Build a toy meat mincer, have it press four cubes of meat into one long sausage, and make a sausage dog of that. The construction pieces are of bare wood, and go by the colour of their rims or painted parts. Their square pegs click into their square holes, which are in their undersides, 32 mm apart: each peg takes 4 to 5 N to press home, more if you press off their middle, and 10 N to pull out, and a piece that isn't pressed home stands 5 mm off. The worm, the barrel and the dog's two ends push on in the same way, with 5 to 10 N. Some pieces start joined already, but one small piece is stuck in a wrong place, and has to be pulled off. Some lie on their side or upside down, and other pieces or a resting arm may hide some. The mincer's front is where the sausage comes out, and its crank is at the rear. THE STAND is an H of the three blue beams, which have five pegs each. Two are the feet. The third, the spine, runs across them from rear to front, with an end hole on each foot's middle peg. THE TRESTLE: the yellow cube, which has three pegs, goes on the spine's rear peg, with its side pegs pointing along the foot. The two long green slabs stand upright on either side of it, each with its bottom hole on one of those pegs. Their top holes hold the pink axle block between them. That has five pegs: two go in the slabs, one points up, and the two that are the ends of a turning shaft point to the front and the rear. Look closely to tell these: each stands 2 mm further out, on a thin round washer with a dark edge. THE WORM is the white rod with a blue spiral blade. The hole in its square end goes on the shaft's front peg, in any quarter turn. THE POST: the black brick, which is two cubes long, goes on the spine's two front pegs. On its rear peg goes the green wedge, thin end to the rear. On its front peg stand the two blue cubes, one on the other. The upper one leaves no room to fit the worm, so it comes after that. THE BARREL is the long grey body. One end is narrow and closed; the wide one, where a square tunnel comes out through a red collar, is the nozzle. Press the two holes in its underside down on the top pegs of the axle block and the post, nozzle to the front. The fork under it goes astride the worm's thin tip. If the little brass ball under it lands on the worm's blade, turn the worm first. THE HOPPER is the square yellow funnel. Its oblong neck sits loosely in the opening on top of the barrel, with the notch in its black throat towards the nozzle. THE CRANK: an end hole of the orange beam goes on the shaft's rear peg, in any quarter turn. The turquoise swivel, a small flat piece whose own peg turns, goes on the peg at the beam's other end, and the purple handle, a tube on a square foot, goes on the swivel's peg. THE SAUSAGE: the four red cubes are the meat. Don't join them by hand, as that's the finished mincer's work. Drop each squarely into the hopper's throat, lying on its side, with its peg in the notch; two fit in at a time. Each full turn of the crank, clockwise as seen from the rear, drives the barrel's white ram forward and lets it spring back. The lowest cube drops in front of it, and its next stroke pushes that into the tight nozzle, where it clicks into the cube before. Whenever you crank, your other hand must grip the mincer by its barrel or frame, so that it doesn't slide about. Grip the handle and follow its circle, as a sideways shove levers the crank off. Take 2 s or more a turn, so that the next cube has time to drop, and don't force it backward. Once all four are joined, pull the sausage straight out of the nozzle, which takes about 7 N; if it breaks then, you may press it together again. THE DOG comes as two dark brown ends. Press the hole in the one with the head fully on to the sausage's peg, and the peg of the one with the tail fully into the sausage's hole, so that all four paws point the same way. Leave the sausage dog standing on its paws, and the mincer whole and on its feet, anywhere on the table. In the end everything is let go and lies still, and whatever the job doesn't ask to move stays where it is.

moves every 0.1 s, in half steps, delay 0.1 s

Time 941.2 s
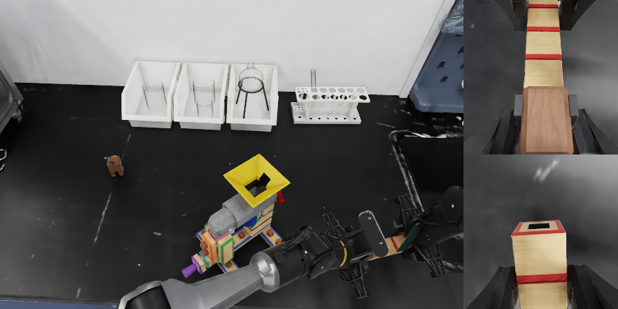C551 R595672330492598518526519405031 L569668322564570531525519405032

R449502484491496514490 L561464511513500469490
R445504481489496517490 L557464509513500471490
R439504479487496517490 L550464506513500471490
R433504477487494519490 L540462502509498476490
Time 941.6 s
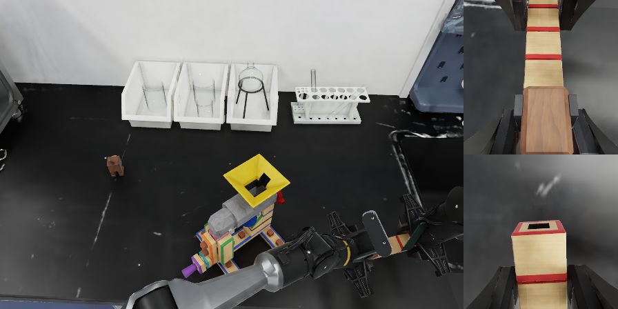C551 R597672331495598520525520405031 L572669323566568532525520405032

R431504477487494519490 L532464500507498480490
R429504475487494519490 L520466497505498486490
R429504475487494519490 L508468494502498490490
R431506475487494519490 L498472492500498494490
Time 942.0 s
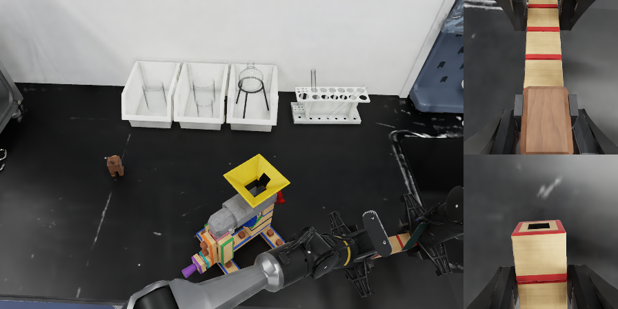C551 R597672331495598519526520405031 L571668323566569531525520405032

R433504477487496519490 L490474490498498498490
R439504479489496517490 L484476491498498502490
R447502482491496514490 L482478491498498502490
R455502486493498512490 L490480494
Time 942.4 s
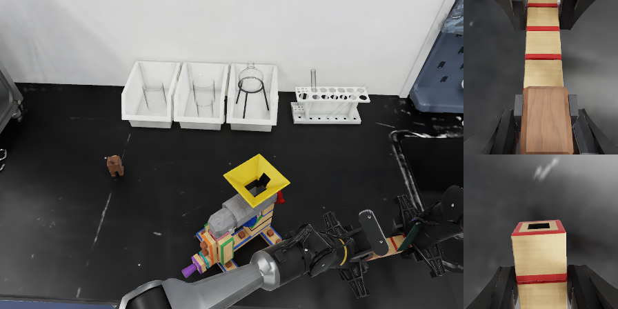C551 R592673329490598516526518405031 L567667321562573529525517405032

R463502488492498510490 L490482494500498500490
R469502489494498508490 L490484496500498500490
R474500491494498508490 L488486497500498502490
R478500493496500506490 L486488497500500502490
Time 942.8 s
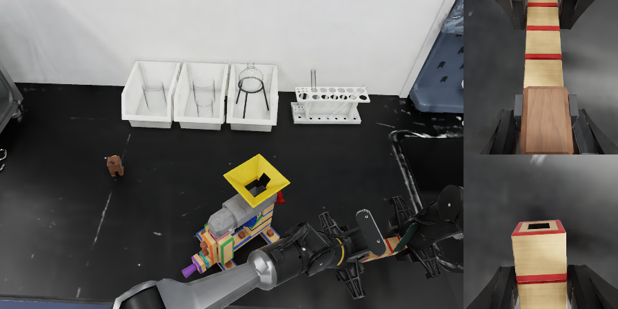C551 R590673329488598514526517405031 L565667320559575529525516405032

R480500495496500506490 L490488496
R484500497 L488490497502500502490
R486500497 L486492495500500504490
R488500499 L486492497
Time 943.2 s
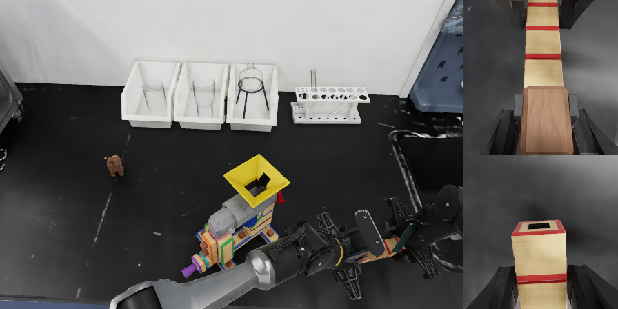C551 R589673328486598513526516405031 L563666319558576528525516405032

R492500498 L488492497
R494500500 L492492498
R496500500 L492494498
L494494498
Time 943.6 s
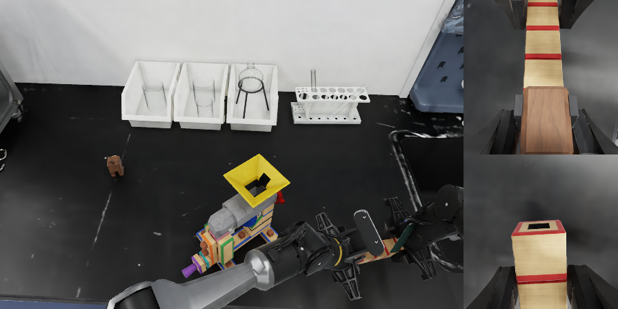C551 R588673328485598512526516405031 L562666319557577528525516405032

L494494498
L494494498
L494494500
L494494500
L494494500
L494494500
L494494500
L494494500
L494494500
R500500502 L496494498502500500525
R500498502 L496494498502500500525
R502498504502500498490 L498496498502500500520
R506498504
